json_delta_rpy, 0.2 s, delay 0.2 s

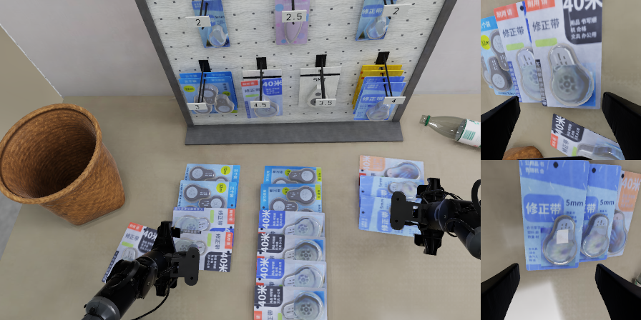R 324 -311 80, 34 -2 -94, 94 -9 34, 83. L 215 262 79, 47 -7 -88, -88 6 -47, 89. Camera 4 -2 927, 48 13 -87, 8 -99 -11

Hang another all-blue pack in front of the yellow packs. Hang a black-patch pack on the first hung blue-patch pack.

{"right": {"position": {"x": 1.5, "y": 0.2, "z": -12.3}, "rotation": {"roll": -0.1, "pitch": 1.7, "yaw": 0.1}, "grip": 0.84}, "left": {"position": {"x": 2.7, "y": -0.6, "z": -13.6}, "rotation": {"roll": 0.3, "pitch": 3.6, "yaw": 0.3}}}
